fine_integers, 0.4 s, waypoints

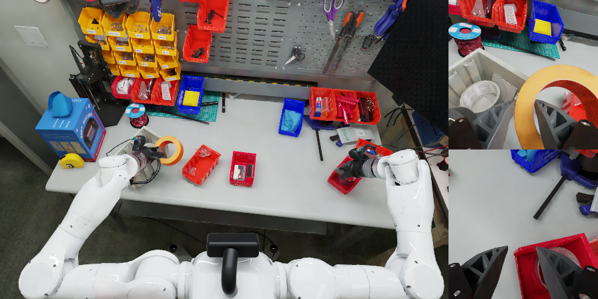R 446 -459 129, 47 27 -84, 51 -86 1, 34. L 502 295 171, 73 -18 -66, -8 -98 18, 22. Camera -100 27 1089, 55 -1 -84, 0 -100 1
44613,-45887,12922,-27816,-7619,-8208,3374,50184,29518,17114,26926,21,11914,2250

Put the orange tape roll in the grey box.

43409,-50580,11790,-28086,-7442,-7550,3386,47910,43780,17123,26224,4929,12666,0
